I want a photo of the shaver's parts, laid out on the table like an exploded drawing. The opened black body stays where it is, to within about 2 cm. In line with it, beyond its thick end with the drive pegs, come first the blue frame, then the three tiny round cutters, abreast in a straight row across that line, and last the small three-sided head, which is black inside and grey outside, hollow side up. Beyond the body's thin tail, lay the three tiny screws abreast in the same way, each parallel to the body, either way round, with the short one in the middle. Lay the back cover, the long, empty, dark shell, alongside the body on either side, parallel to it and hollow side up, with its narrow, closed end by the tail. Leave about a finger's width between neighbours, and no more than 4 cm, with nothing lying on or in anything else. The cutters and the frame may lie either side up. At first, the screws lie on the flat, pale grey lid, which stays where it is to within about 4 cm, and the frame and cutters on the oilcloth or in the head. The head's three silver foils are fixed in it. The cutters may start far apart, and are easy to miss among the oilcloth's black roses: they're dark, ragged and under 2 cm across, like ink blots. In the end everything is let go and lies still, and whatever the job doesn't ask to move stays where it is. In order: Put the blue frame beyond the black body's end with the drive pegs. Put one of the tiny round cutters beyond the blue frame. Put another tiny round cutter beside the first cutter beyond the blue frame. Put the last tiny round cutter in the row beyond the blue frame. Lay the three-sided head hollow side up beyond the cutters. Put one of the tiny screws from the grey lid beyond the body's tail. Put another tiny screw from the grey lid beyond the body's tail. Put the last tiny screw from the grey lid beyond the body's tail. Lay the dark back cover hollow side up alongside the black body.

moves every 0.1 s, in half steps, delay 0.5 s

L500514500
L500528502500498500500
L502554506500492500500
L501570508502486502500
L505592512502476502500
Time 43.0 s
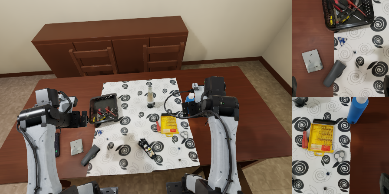C552 R552644340497586551600498509098 L416650330496590544600501507098

L505608514500468502500
L503620516498462500500
L499624516498456500500
L499620518500454502460
L497620520498452502460
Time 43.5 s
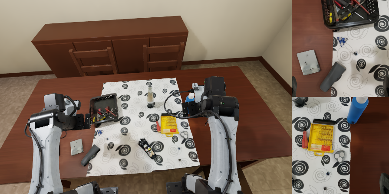C552 R552644340497586551600498509098 L416661333495590543599500511098

L495614520496452502460
L495608520496452502470
L495590520496452502482
L494578522498452502500
L494562524500454504500
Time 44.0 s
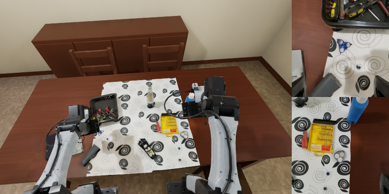C552 R552644340497586551600498509098 L418690339485590541594500533059

L496550524500456504500
L494534522502462504500
L494514528506466504500
L493494534510476505500
L494486532512484505500
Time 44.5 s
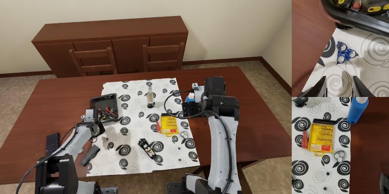C552 R552644340497586551600498509098 L419710344476592532582502557029

L494486524510490505500
L496486522508494505500
L496486522508498505500
L496486522506498504500
L498486522506500504500
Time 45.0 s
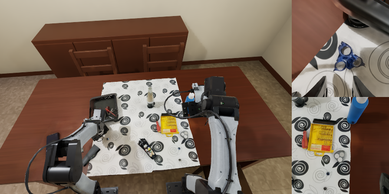C552 R552644340497586551600498509098 L419717345470592524570504571029

L499490516506500502500
L497494508
L498498504
hold
hold
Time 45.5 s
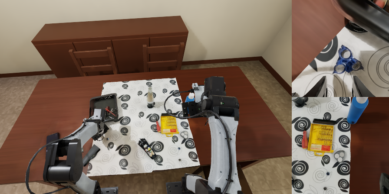C552 R552644340497586551600498509098 L419716346469592525568503573029

L496498506
L491498509
L483508519502500500500
L474518528504500500500
L472530522
L479534514
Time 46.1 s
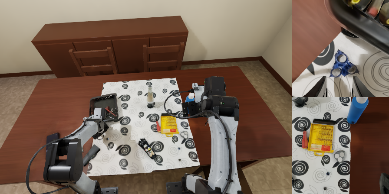C552 R552644340497586551600498509098 L419715347468591526568503573029

L490528505
L492518501
L492512497
L494512496
L495516492494502498500
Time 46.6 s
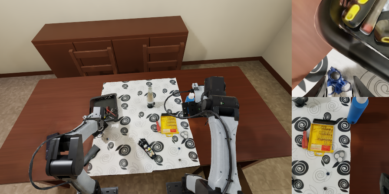C552 R552644340497586551600498509098 L416719353467590529568501574029

L495518488492502497500
L495518488492502497500
L495516488494502498500
L495514490494502498500
L495512490494500498500
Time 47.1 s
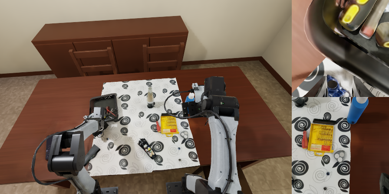C552 R552644340497586551600498509098 L416720354467590530568501573029

L495512490
L495510490
L495508492
L497508492
L499506492
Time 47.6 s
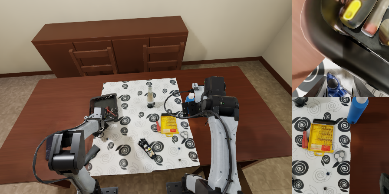C552 R552644340497586551600498509098 L416722354467590528568502573029

L500506494
L500504494
L500504494
L500502496
L500502496
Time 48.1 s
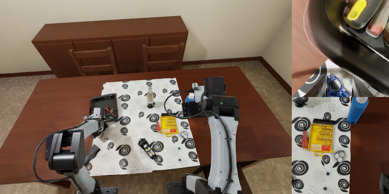C552 R552644340497586551600498509098 L415722353468591527568502573029

L500502496
hold
hold
hold
L500502498500500500481
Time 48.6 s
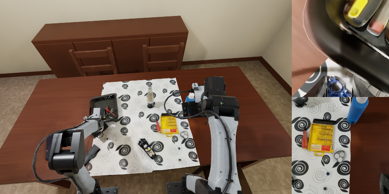C552 R552644340497586551600498509098 L415723353468591527568502573029

L500502498500500500481
L500502498500500500491
L500502498500500500494
L500502498500500500494
L500502498500500500494
L500502498500500500504
hold
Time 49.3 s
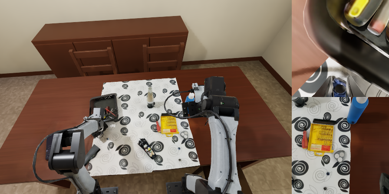C552 R552644340497586551600498509098 L415723353468591527568503573017

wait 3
L500478504502500500500
L499454510506500500500
L513430511508500501500
L529408520516500501500
L568416523520500500500
L603438516518500499500
L638466504512498501500
L652476501512492501500
L660482504514488501500
L658492500512484501500
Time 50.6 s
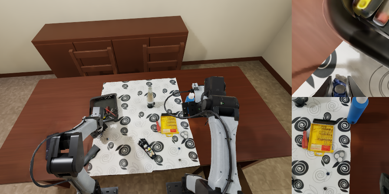C552 R552644340497586551600498509098 L418716350469592524569505572017

L652492499512484501500
L652486503516484499500
L626490507518484497500
L602498508516486495500
L560510509514486497500
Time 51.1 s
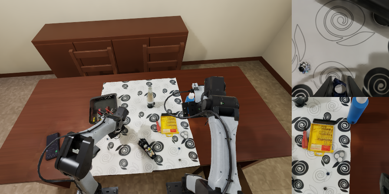C552 R552644340497586551600498509098 L447715346469592523573507568017

L535516511512490499500
L521512512510494499500
L517506513510496499500
L515502511508498499500
L513502509508500501500
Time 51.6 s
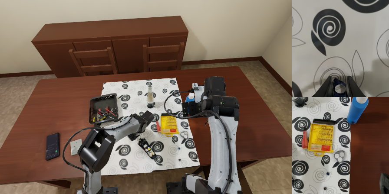C552 R552644340497586551600498509098 L473718343468592523570507571017

L511506509508500501500
L510508507506500500500
L508510503
L506510500
L506508500
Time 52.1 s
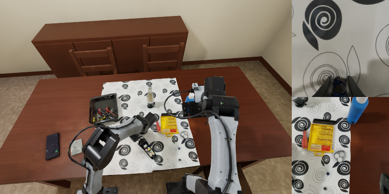C552 R552644340497586551600498509098 L474720344467592524568506573017

L506506500
L506504500
L506504500
L506502500
L504502500
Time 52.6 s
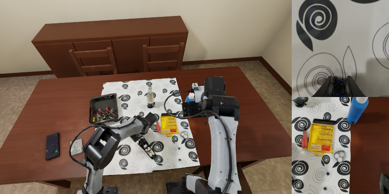C552 R552644340497586551600498509098 L475721345468591524568504573017

hold
hold
hold
hold
L500500500500500500514
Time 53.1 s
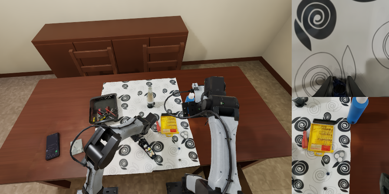C552 R552644340497586551600498509098 L476722345468591525568504573017

L500500500500500500512
L500500498500500500507
hold
hold
hold
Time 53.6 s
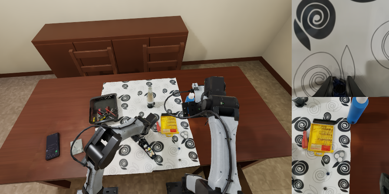C552 R552644340497586551600498509098 L476722345467591526568504573019

L504476506502500498500
L507452513506500496500
L503430512507498492500
L499410514509494489500
L469420510503482480500
L443438506498470474500
L396472496486452467500
L363498480477440462500
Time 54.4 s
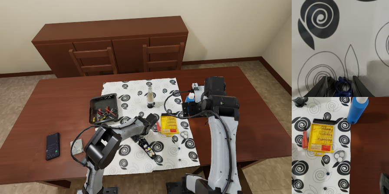C552 R552644340497586551600498509098 L475721344465591524568507573029

L354504471475436454500
L362496470482436446500
L394488476490446449500
L419486482495458454500
L459488489499476466500
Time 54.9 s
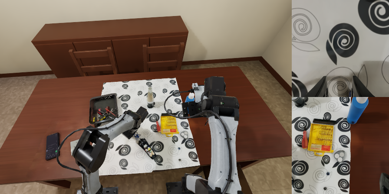C552 R552644340497586551600498509098 L459714344471595512550504586029

L483488491502488474500
L502484496503498482500
L506482498505500488500
L504480502507500490500
L502480502507500492500
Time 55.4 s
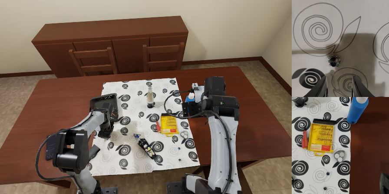C552 R552644340497586551600498509098 L434716340492600496514505599029

L502480500505500492500
L500480502505500492500
L500484502504500494500
L500490500
L502494500
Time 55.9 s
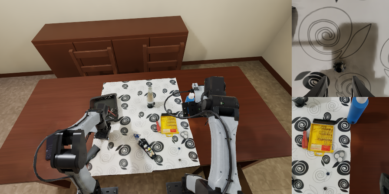C552 R552644340497586551600498509098 L433717338498600494511506599029

hold
hold
hold
hold
hold
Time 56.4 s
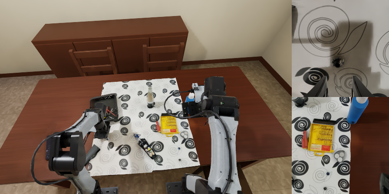C552 R552644340497586551600498509098 L433714339501600497511503599029

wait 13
L498510496502500500500
L497518492
L496530494504500500500
L497544492
L499540488
L499536484494502502500
L500534480492502501500
L500534480490502501500
L500534478488502501500
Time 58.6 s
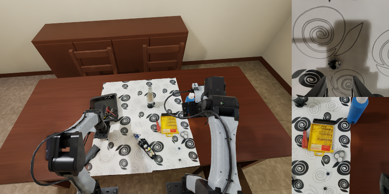C552 R552644340497586551600498509098 L433715340502600501511499599029

L500536478488502501500
L500538478488502501500
L500536478488502501500
L500534478488502501500
L500532478490502501500
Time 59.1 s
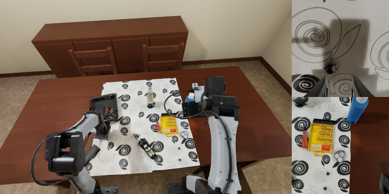C552 R552644340497586551600498509098 L433717341502600502511497599029

L500530480490502501500
L500530480490502501500
L500530480490502501500
L499524482492502501500
L499514490
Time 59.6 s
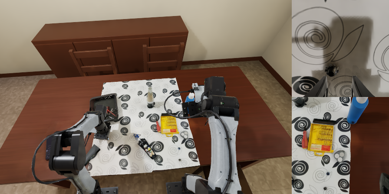C552 R552644340497586551600498509098 L433718341502600501511499599029

L500506498
hold
hold
hold
hold
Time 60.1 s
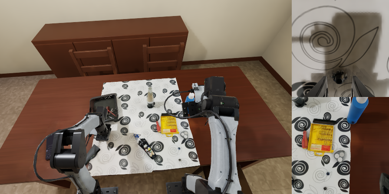C552 R552644340497586551600498509098 L433722338501600497512503599029

L502500500500500500478
L502500498500500500478
L502500498500500500491
L500500500
hold
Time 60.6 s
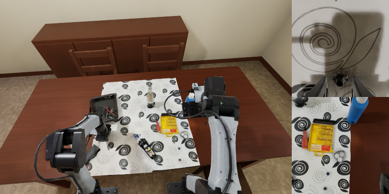C552 R552644340497586551600498509098 L433722338501600497512503599029

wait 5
L502478506502500498495
L501458512506500498495
L511436519508500499495
L522416530514500499505
L549424540516498499500
L577442540514498499500
